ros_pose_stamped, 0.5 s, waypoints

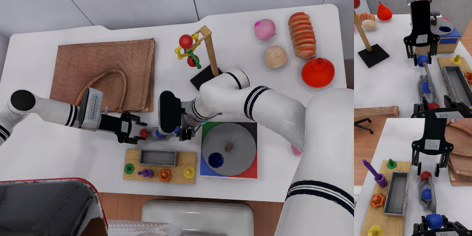R 310 -27 51, -4 48 -88, 100 9 0, 33. L 300 91 56, -3 -66 -75, -100 3 2, 37. Camera 134 -204 831, 25 23 -94, 5 -97 -22
right_pose: {position: {x: 0.3096, y: -0.0272, z: 0.0506}, orientation: {x: -0.653, y: -0.717, z: -0.166, w: 0.182}}
right_gripper: {position: 0.0331}
left_pose: {position: {x: 0.3003, y: 0.0914, z: 0.0562}, orientation: {x: 0.652, y: -0.669, z: 0.242, w: 0.261}}
left_gripper: {position: 0.0372}

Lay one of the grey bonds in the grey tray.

right_pose: {position: {x: 0.3103, y: -0.0281, z: 0.0509}, orientation: {x: -0.653, y: -0.717, z: -0.166, w: 0.181}}
right_gripper: {position: 0.0000}
left_pose: {position: {x: 0.3043, y: 0.0489, z: 0.0859}, orientation: {x: 0.697, y: -0.662, z: 0.198, w: 0.193}}
left_gripper: {position: 0.0238}
